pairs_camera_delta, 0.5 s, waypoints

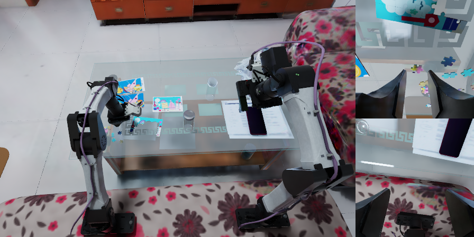R 270 -42 737, -8 9 99, 98 -16 9, 85. L -296 16 1017, 19 54 82, 6 83 -56, 33. Camera 879, -1 -56 -83

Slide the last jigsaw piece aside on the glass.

R: position x=-1 y=+0 z=+0 rotation rx=-0.4 ry=-0.2 rz=+0.1 grip=+1 | L: position x=-23 y=-10 z=-62 rotation rx=+0.2 ry=-24.0 rz=-38.3 grip=+24
